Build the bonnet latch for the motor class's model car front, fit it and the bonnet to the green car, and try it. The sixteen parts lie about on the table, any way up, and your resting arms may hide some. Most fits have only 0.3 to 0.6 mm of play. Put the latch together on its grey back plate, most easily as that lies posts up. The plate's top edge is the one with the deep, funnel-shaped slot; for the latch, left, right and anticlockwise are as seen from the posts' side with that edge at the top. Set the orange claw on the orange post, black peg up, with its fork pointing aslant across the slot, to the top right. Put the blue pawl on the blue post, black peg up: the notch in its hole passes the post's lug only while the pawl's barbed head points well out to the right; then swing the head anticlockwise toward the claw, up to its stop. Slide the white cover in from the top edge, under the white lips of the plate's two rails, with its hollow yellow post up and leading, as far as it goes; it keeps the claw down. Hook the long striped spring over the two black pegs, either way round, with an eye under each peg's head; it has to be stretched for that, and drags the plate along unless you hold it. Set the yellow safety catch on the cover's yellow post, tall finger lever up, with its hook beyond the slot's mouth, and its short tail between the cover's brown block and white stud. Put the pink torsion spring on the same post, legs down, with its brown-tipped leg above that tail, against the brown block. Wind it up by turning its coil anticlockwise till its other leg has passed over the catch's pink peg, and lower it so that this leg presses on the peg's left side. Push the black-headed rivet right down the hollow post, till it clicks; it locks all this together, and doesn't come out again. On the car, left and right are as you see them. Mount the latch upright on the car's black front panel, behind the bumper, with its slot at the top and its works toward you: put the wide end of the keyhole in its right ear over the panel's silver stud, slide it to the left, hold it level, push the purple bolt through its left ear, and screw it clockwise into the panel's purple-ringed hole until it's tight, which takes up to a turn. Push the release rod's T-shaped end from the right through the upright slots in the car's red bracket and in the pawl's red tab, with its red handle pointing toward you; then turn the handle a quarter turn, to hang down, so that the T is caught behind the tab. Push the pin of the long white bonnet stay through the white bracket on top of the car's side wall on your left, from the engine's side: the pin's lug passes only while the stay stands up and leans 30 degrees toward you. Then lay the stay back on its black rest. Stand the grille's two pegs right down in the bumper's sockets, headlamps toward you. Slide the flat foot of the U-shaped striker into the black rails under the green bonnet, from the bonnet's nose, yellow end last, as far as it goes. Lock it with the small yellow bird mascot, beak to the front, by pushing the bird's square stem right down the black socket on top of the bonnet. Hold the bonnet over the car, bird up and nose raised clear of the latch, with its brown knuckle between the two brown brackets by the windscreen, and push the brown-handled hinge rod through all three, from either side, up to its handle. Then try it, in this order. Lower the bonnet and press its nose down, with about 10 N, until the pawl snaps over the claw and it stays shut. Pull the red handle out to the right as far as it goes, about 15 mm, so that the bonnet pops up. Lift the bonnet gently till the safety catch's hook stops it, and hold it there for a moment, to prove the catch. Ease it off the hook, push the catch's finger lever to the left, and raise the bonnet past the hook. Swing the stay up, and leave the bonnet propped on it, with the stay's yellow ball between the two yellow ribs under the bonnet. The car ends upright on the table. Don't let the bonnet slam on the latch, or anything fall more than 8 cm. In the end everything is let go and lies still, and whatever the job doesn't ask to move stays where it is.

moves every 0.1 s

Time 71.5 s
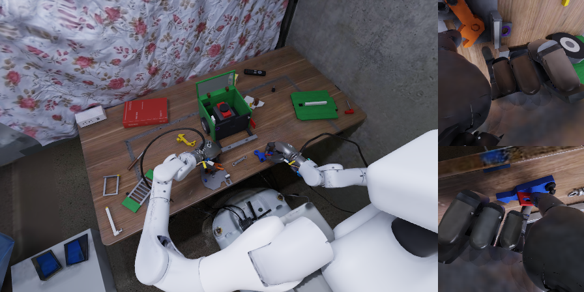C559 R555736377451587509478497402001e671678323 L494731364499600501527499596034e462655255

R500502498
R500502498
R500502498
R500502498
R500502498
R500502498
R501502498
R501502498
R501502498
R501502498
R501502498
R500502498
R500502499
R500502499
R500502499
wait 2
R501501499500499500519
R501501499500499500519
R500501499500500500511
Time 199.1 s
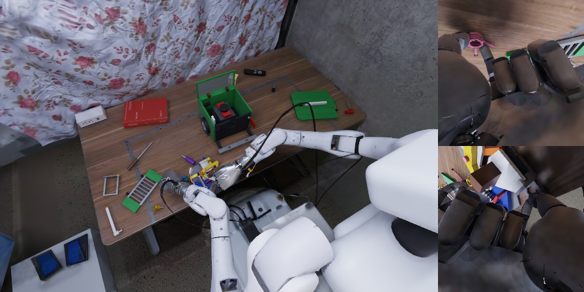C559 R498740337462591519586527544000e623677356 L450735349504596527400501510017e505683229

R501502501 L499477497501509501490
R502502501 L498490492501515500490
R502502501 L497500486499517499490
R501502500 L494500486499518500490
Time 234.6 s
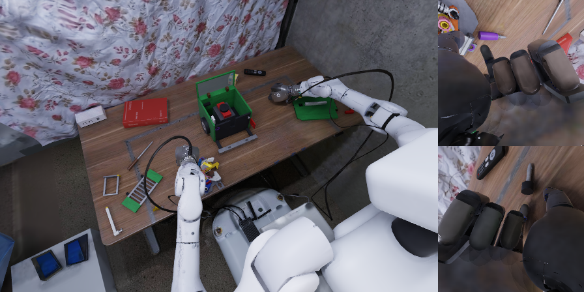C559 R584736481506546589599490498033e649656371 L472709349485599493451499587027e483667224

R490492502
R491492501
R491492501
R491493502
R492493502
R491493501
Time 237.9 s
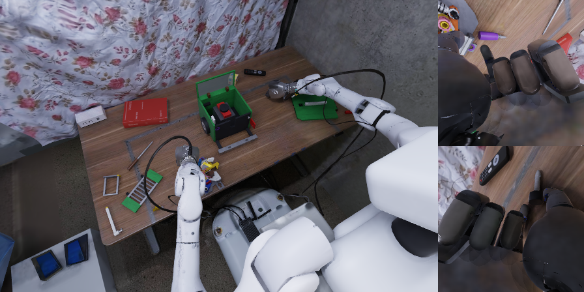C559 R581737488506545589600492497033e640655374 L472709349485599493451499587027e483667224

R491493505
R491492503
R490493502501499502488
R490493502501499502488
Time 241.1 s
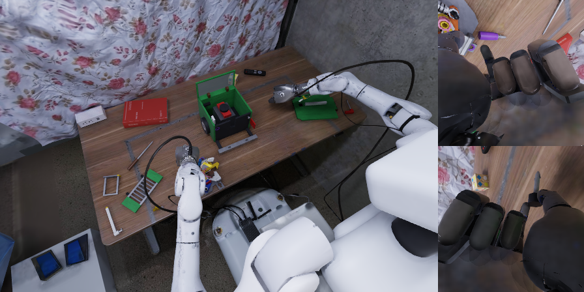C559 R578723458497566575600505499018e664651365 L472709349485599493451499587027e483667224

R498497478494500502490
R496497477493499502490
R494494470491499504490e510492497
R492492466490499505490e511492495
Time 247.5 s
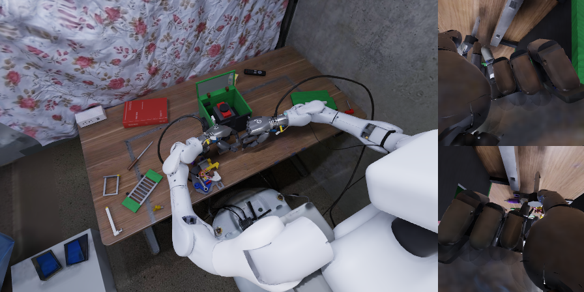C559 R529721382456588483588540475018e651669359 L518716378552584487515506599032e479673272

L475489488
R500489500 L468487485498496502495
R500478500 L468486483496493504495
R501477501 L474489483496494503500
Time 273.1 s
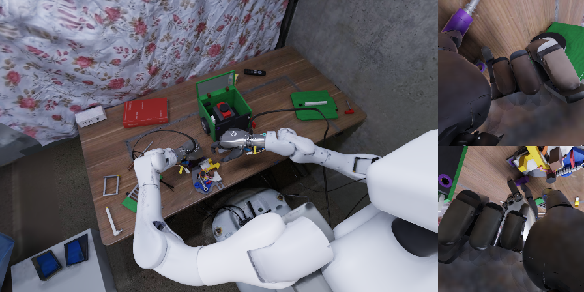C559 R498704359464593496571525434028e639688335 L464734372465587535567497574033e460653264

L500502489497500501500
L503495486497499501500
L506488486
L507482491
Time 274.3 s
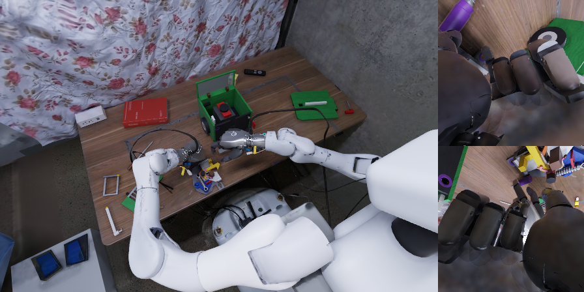C559 R498704359464593496571525434028e639688335 L467728367465587535567497574033e459650257

L497478485516500495500
L494488476517499495500
L497502475516499494500
L500509481508499496500
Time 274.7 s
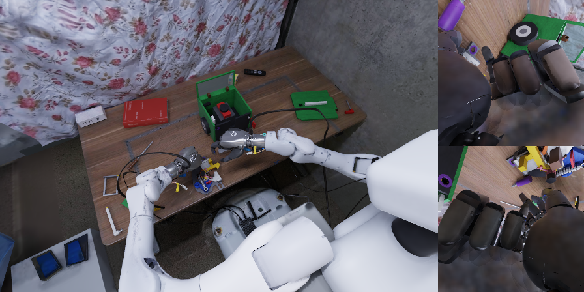C559 R498704359464593496571525434028e639688335 L465723361471579554565474572033e460645241

L499513486504499497500
L499508493506500498500e510514489
L498511492505500498500e511516490
L500509494505499497500
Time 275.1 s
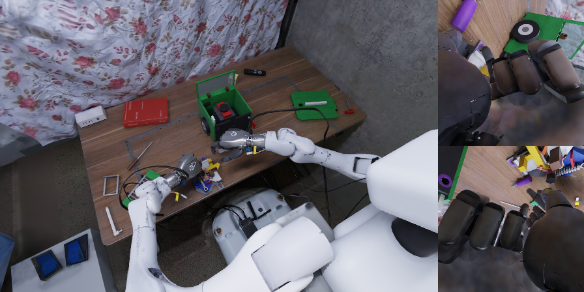C559 R498704359464593496571525434028e639688335 L465726357474576560564467569033e463649237

L498507496505499498500
L500508495504499499500
L500508495504499499500
L500506496503500498500
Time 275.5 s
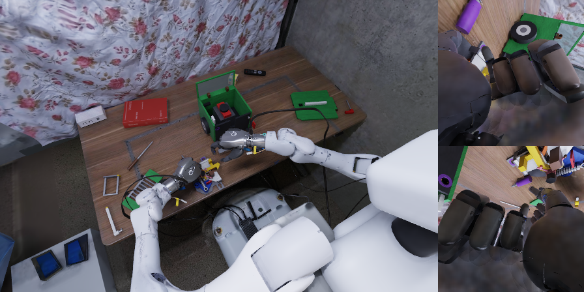C559 R498704359464593496571525434028e639688335 L465729356474572564563462568033e465651235

L500504497
L500502499
hold
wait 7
R495501500504497499500 L494489508498497498500
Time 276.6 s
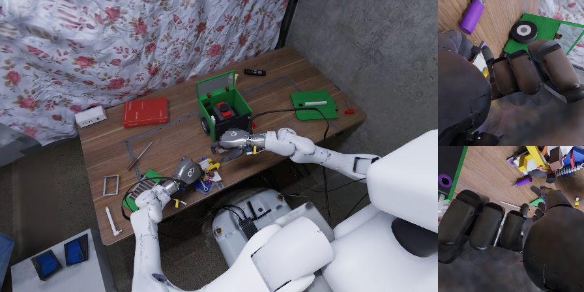C559 R497704359464593497571526435029e639687336 L464729355475573564562461568033e465651235

R490502501508493497500 L488478517497494496500
R488502501510491496500 L483469523497493496500
R492501502506495498500 L488478515498496499500
R492502502506495498500 L489477512498496498500
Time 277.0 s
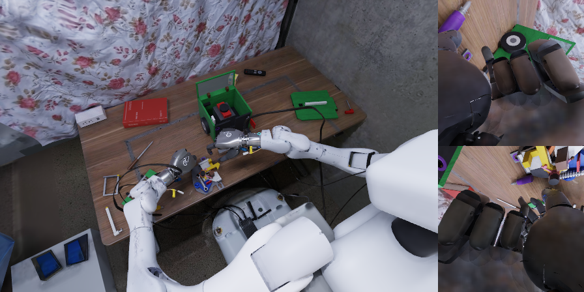C559 R494705359467594503578529445029e635685341 L460721361474577558554461575033e463649238

R490503501508492497500 L488472512496493496500
R487502501510491497500 L484464517496492496500
R487503502511491496500 L488461509495492495500
R486504501510490496500 L492459501495491494500e498492496
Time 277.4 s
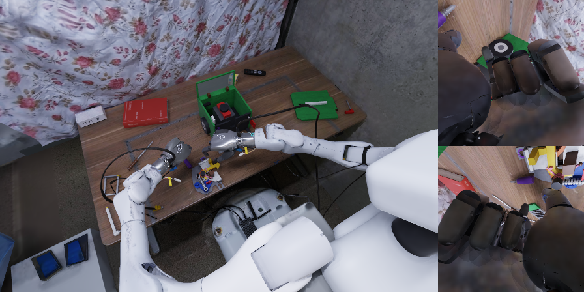C559 R490707359471595512586531459029e631683348 L456709365474584549541464584033e461646239

R487503502510491497500 L493461498495492495500e501495493
R487503503510492497500 L499465491496492495500
R487505500510491496500 L503466484496492496500
R487505501510491496500 L505470478495493496500
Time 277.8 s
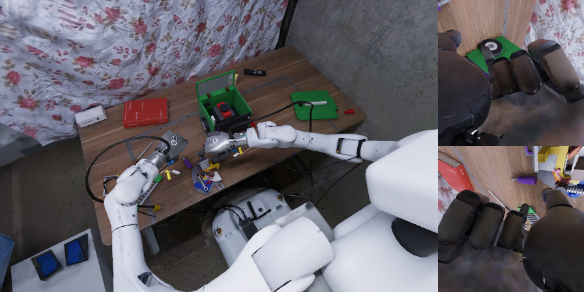C559 R485709360474594522591531474029e625679354 L456695361476589540527467590033e462643234

R487505502510491497500 L506471476495493496500e510502479
R486506501510491497500 L507473474496493496500e512508479
R487507501510491496500 L508471475497494495500
R484510501511489496505 L504482485498497498500
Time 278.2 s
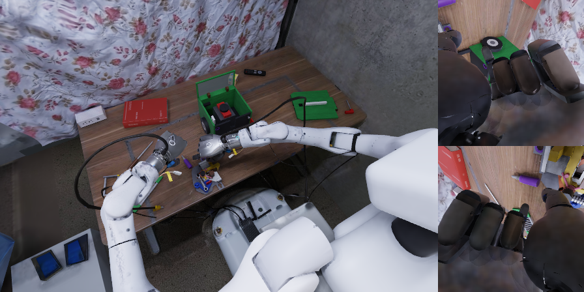C559 R480712360475591532595529491029e618674359 L458685352478592532517471594033e465643226

R482512502514488495505 L501493495
R482515502515487495500
R481516501515486495500 Le502506501
R482519502515487494500 Le502507502
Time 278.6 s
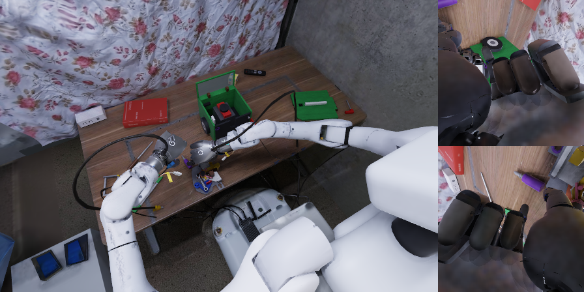C559 R473719361474585546596522514032e607668363 L458685351478592531517472594033e466644226

R481519502515487494500
R483518501513488495500
R486516502511490495500
R489514502509492496500
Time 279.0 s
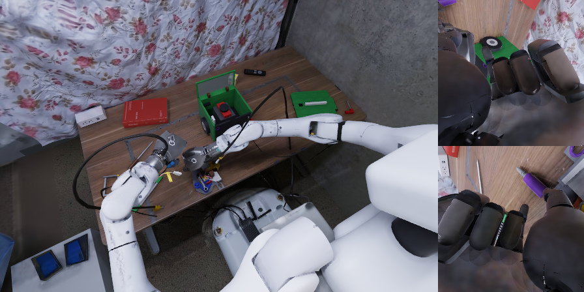C559 R467726361471578555594512532032e597661364 L458684351478592532517472594033e466644226

R493507501506495498500
R495506501505496498500
R494507501505496498500
R494507500504496498500
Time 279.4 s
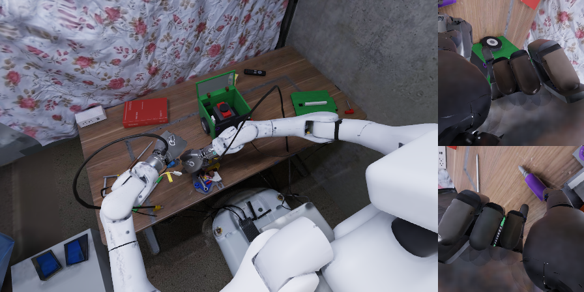C559 R464729362470575559592507539032e592659363 L459684351478592532517472594033e466644226

R495506500504496499500
R496506500504497499500
R496506500504497498500
R495506500504496498500
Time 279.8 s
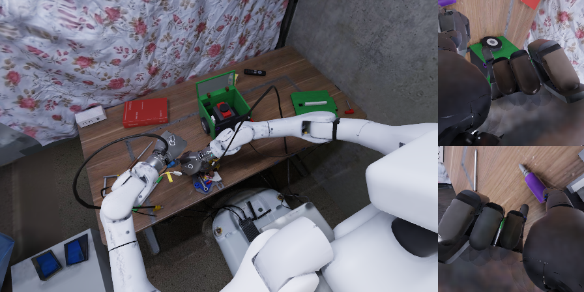C559 R463731362468572561590503543032e589657362 L459684351478592532517472594033e466644226

R496503500502498499500
hold
hold
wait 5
R497505505501500500500
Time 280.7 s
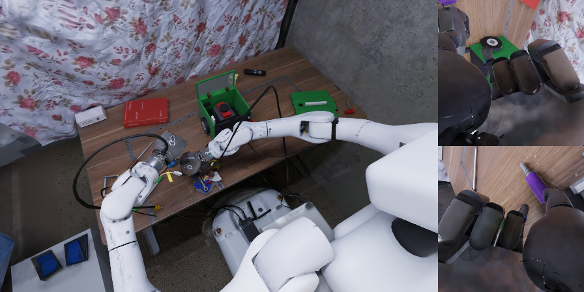C559 R462732362468572562590502544032e587656362 L459684351478592532517472594033e466644226

R495509509502501500500
R495509511
R496505506
R497504505
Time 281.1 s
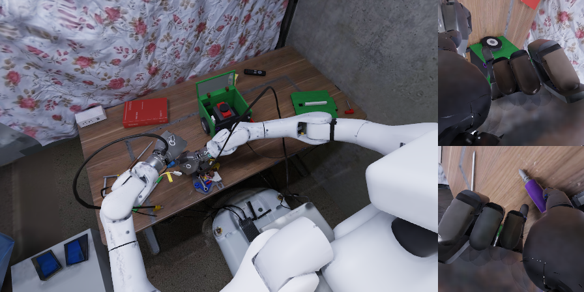C559 R460735365469571563590501543032e585656360 L459684351478592532517472594033e466644226

R497504505
R497505505
R497505506
R498503503
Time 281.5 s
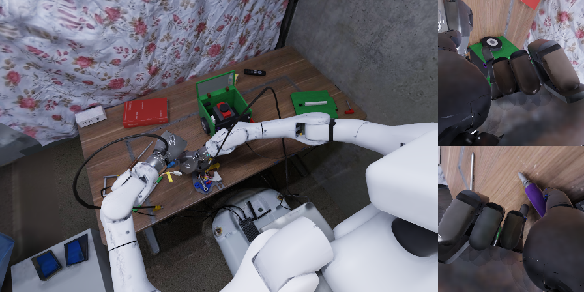C559 R459737367469571563590501543032e583655359 L459684351478592532517472594033e466644226

R498503504
R497504504
R498503503
hold
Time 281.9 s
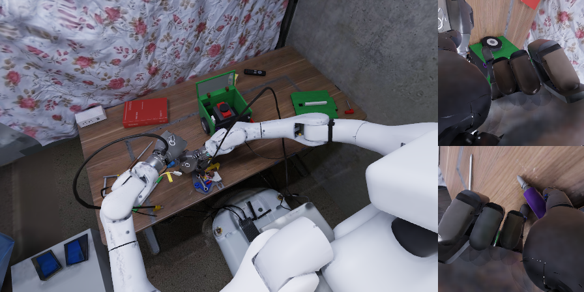C559 R459738368469571563590501543032e581654358 L459684351478592532517472594033e466644226

hold
R499499500501500500466
R500499500501500500466
R500499500500500500483
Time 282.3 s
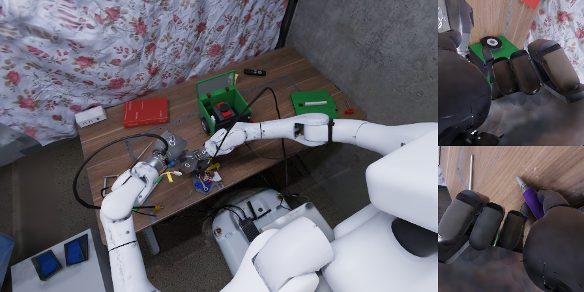C559 R458738368469571564590501543019e581654358 L459684351478592532517472594033e466644226

R500500500500500500483
R501500501500500500483
hold
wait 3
R501487501500501501490
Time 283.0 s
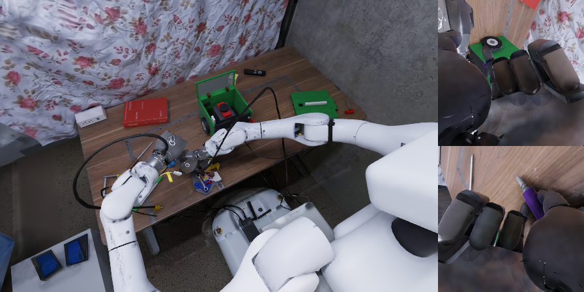C559 R458738368469570564590501543019e581654358 L459684351478592532517472594033e466644226

R502473501499501501490
R508466501494504503490
R515465503491507505490
R515476503492506504490
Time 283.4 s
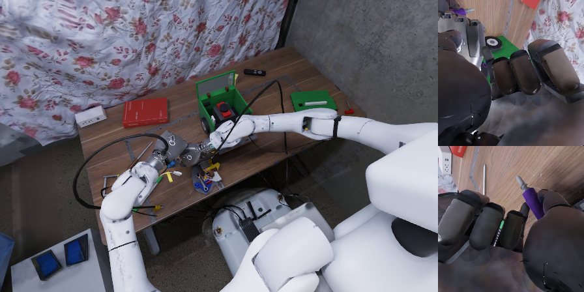C559 R462726369470574561592506537019e590655364 L459684351478592532517472594033e466644226

R519483501490506505490
R524483501487509506490
R528486505485511506490
R527487503485510507490
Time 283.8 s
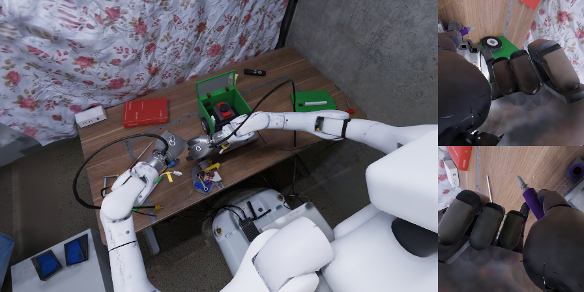C559 R472719370471582549595521523019e606662367 L459684351478592532517472594033e466644226

R527489503485511507490
R528491503485511506490
R528493503485511506490
R529494504486511506490
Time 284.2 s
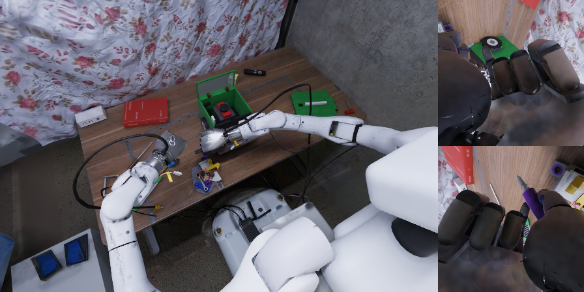C559 R483714371469588536595532503019e621669365 L459684351478592532517472594033e466644226

R529496504486511506490
R529497503485511506490
R528498503485511506490
R529499503485511506490e537506486
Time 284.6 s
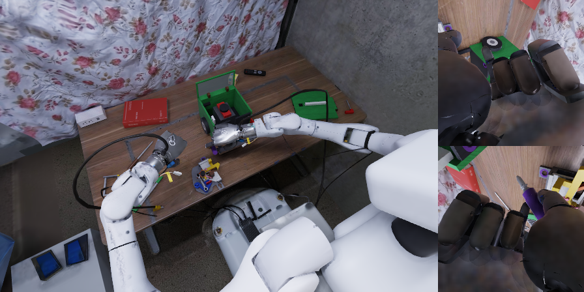C559 R492712373466591524591538484019e634673360 L459684351478592532517472594033e466644226

R529501503485510507490e537505485
R529502504486510506490
R526504503488510505490 L513506504501502498500
R522503502489508504490 L526512509503504496500
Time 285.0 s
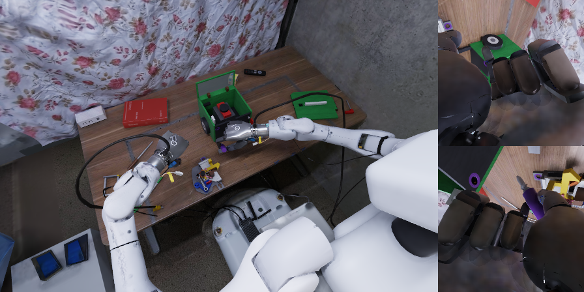C559 R504712374460591510583541462019e648675354 L462686352480592533518470594033e467646226

R520504501490507504490 L532515510503505495500e506518505
R519503504491508504490 L532515510503505495500
R520505502490507504490 L533514512503505495500
R520505501490507504490 L533514512503505495500
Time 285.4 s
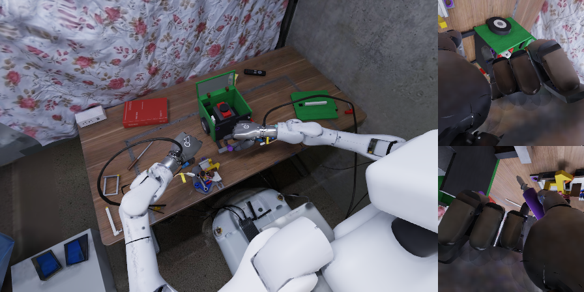C559 R511712375454589502576540448019e656675348 L475692356489592538523465591033e469652228

R520506503490507503490 L533514511503505495500
R520507502490507503490 L533514511503505495500
R520507503490508504490 L532514511503505495500
R520509502490508504490 L532514511504505495500
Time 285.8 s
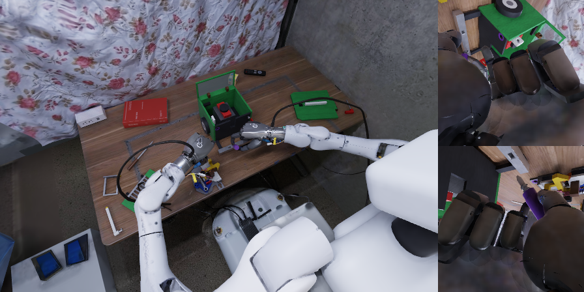C559 R518713376449586495569536437019e662675343 L486697360496591542526460588033e471657231

R520510502490507504490 L533514511504505495500
R520510502490507503490 L533514511503504494500
R521516502491507503490 L532514511503504494500
R521520502490507504490 L532515511503505495500
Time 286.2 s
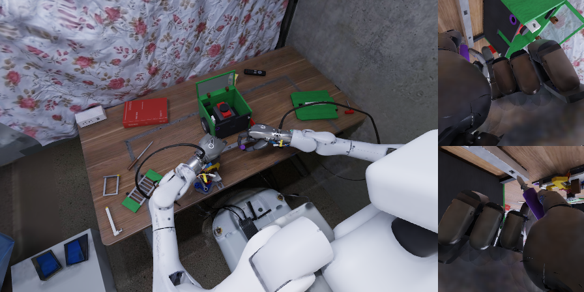C559 R525716377443582489560531426019e668674338 L499702364506588547529454584033e474664235

R521523501490507503490 L531515511503505495500
R513515501494504501490 L531514512503505495500
R505507499 L532514512503504495500
L530513511503504495500
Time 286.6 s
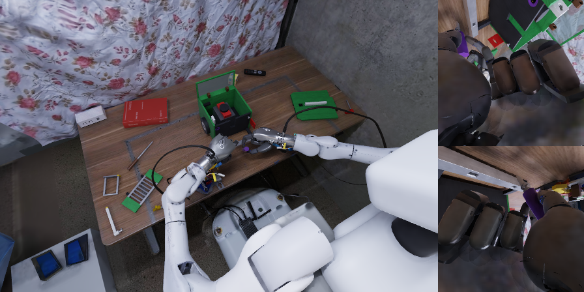C559 R530722378440579485554526420019e670674335 L513709369516585550532447579033e478671241

L519509506501503497500
L514507506501502498500
L514506506502502498500
L515507505501502497500
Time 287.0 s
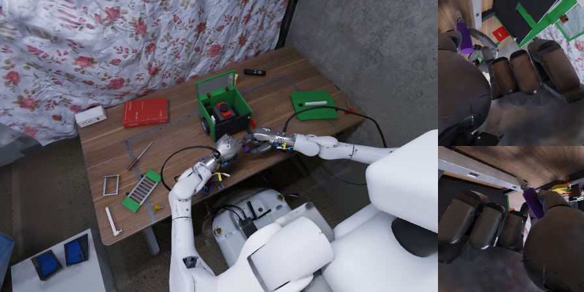C559 R530722378440579485554526420019e670674335 L520712371521583551533445577033e480674244

L511506504501502498500
L509505504
L507504503501501499500
L506503503
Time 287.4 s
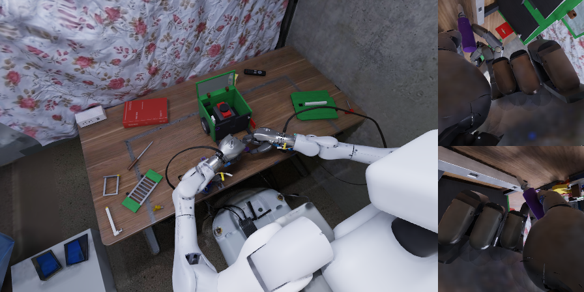C559 R530722378440579485554526420019e670674335 L524714372523582552533443575033e482675247

L505503503501500499500
L506503503501501498500
L506503502e498500504
L503502502
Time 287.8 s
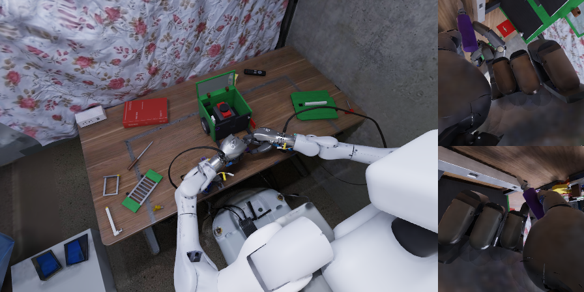C559 R530722378440579485554526420019e670674334 L526715373525581552533442574033e482676248

hold
hold
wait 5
L502506502
L504511504
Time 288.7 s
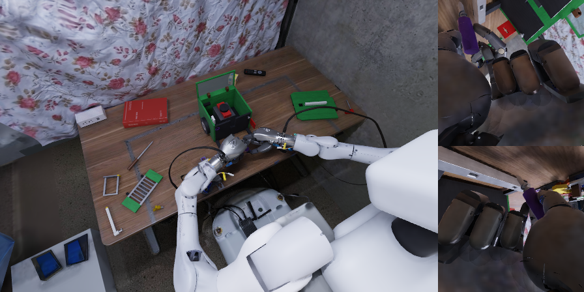C559 R530722378440579485554526420019e670674334 L526716374525582552533442574033e482676249

L506512504
L505509504
L504507504
L503504502
